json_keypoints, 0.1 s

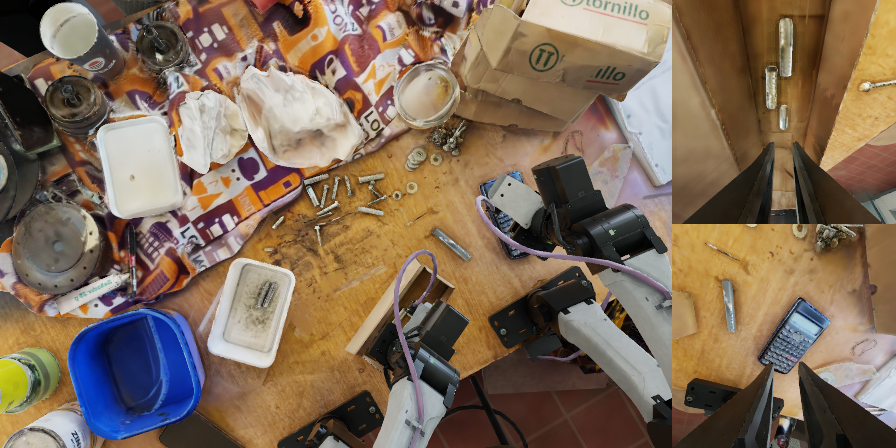R 173 -253 126, 13 -2 -99, 44 -89 8, 24. L 80 48 52, -2 9 -100, -91 -42 -2, 17. Camera 302 45 948, 3 -2 -100, -51 -86 0
{"right": {"points": [157.1, -250.2, 244.4, 163.4, -233.3, 123.7, 182.9, -273.0, 127.3]}, "left": {"points": [82.6, 37.1, 171.0, 63.6, 40.4, 51.1, 97.4, 56.3, 52.0]}}

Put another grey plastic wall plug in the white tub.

{"right": {"points": [157.2, -250.1, 244.4, 163.3, -232.8, 123.7, 183.3, -273.3, 127.4]}, "left": {"points": [84.2, 37.6, 216.2, 65.0, 42.4, 96.5, 98.3, 57.7, 97.3]}}
